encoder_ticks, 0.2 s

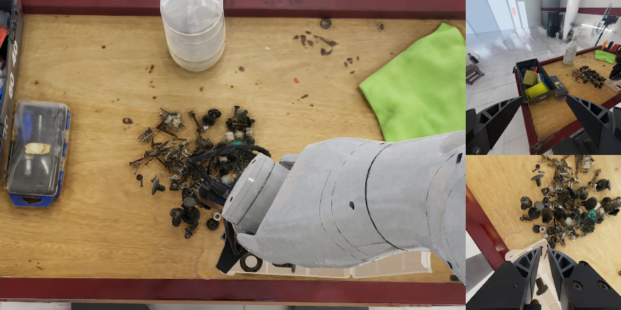R joints 41 -87 -62 -122 136 16 -8, 294 -39 49, 9 14 -99, 86 -51 0, 12. L joints 130 -62 -167 -128 -15 49 -82, 259 414 233, 75 -30 -59, -39 -92 -2, 90. Camera 162 -24 918, 26 0 -96, 2 -100 0
2514,1060,1340,660,3591,2231,1962,12,3527,1338,146,586,1873,2604,1110,90

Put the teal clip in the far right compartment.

2541,1070,1345,659,3592,2254,1982,13,3527,1338,146,586,1873,2604,1110,90
